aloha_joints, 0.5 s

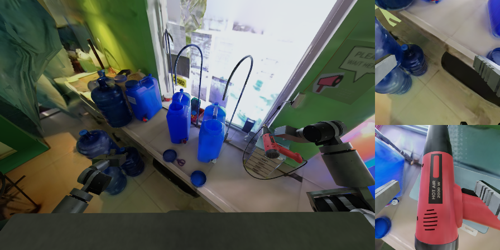R joints 131 -71 73 80 23 -84 -151, 542 -540 394, 52 3 -85, -23 -96 -17, 78. L joints -80 -90 106 -98 22 43 -25, 511 437 264, 75 2 -66, 1 -100 -2, 78. Torso joints 120. Base. Camera 79 1 996, 68 0 -73, -1 -100 0
[-1.399, -1.578, 1.850, -1.708, 0.388, 0.746, -0.429, 0.99, 2.291, -1.234, 1.276, 1.391, 0.397, -1.466, -2.644, 1.00, 0.120, 0.000, 0.000, 0.000]

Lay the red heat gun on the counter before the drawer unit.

[-1.399, -1.578, 1.852, -1.708, 0.388, 0.749, -0.429, 0.99, 2.291, -1.233, 1.276, 1.390, 0.398, -1.464, -2.643, 0.99, 0.116, 0.000, 0.000, 0.000]
